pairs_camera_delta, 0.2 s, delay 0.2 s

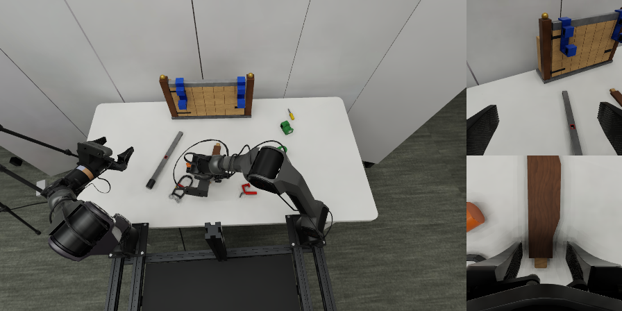R -90 83 992, 6 23 97, 99 14 -9, 54. L -387 -33 819, 34 -61 71, 93 32 -17, 100. Camera 936, 0 -47 -88

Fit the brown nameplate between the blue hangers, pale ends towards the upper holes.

R: position x=+0 y=-1 z=+6 rotation rx=-0.1 ry=-0.7 rz=+0.4 grip=-12 | L: position x=+0 y=+0 z=+0 rotation rx=+0.0 ry=+0.0 rz=+0.1
